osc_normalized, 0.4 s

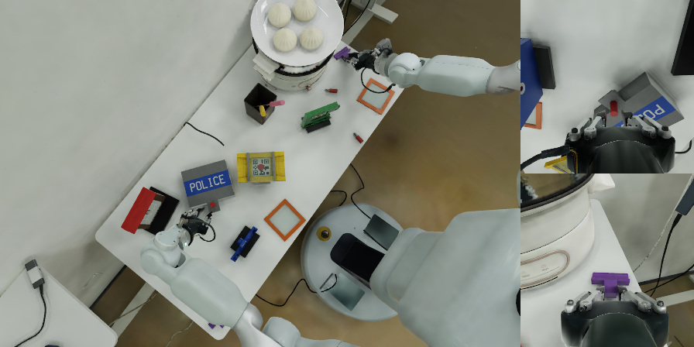R 556 -582 16, 68 -20 -71, -29 -96 0, 21. L 610 226 104, 6 -48 -87, 99 14 -1, 27. Camera 434 161 1176, 10 -13 -99, -80 -60 0

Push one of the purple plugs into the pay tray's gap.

[-0.005, 0.001, 0.110, 0.000, 0.000, 0.000, 1.00, -0.066, 0.083, -0.010, 0.081, -0.004, 0.001, 0.08]
